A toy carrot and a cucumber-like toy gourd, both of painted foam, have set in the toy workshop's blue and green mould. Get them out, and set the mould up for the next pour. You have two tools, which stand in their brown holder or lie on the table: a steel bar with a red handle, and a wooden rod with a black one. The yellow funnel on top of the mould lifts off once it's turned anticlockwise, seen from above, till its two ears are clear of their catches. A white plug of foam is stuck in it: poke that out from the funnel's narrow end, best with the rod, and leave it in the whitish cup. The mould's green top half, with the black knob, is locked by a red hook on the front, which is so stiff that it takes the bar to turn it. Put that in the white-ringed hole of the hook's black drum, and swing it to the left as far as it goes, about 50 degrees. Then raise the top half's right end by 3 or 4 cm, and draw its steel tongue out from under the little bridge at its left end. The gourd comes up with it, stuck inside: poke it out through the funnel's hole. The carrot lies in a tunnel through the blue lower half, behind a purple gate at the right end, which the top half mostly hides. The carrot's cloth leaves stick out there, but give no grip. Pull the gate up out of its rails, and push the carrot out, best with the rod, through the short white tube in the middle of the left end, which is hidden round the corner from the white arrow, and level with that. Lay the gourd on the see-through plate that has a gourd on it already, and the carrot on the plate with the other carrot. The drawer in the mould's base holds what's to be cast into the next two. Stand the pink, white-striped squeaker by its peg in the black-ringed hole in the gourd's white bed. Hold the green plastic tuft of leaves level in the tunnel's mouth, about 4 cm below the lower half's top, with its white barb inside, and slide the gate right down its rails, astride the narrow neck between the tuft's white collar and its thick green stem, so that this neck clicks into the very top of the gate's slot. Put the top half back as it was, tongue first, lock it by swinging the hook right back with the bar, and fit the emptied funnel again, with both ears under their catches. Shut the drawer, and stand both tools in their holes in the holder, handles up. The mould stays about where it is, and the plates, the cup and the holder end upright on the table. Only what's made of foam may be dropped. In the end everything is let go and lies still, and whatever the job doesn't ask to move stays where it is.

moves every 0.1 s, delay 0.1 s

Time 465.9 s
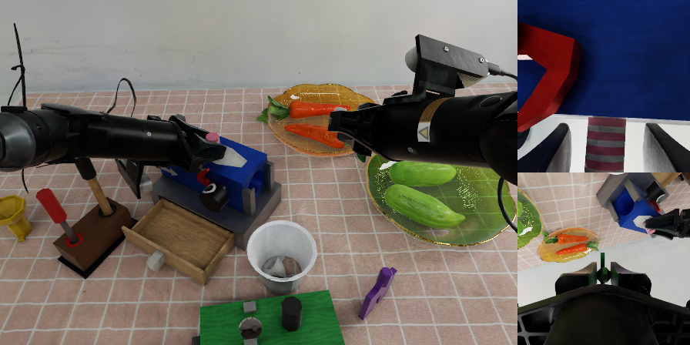C545 R527576340465559573408465484016 L481602363570551549439507579039

L502453487507507505466
L503464483510512509481
L504475481511515512488
L504482480513516514488
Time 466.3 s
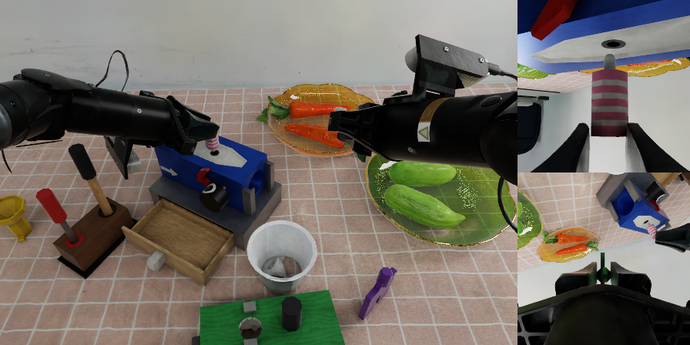C545 R527576340465559573408465484016 L480591361570553548444499583019

L503484480514517514488
L503483480514518515490
L503484479514519515490
L503484479514519515490
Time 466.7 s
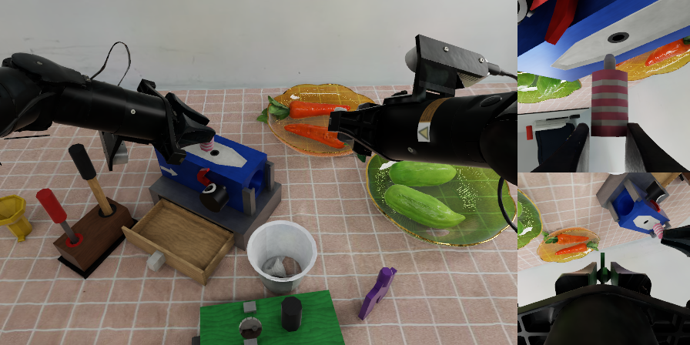C545 R527576340465559573408465484016 L480590356569558543460481590019

L502485479514518515490
L500485479514518515490
L499485479514518515490
L497486480514519516490
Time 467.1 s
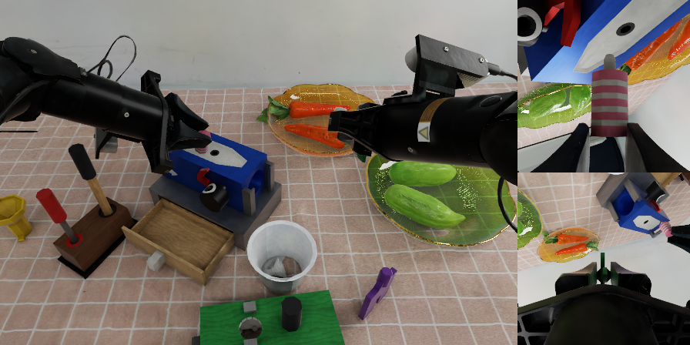C545 R527576340465559573408465484016 L479588351567564538481465592019

L496487480514518516490
L495487481513518516490
L494487481513518516490
L492488482513518517490
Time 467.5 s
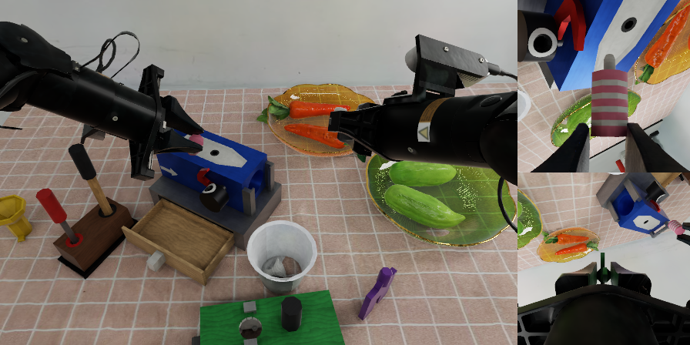C545 R527576340465559573408465484016 L477586347562570534505453588019

L491488482513518517490
L490490483512518517490
L490492483512518517490
L489495484512518517490
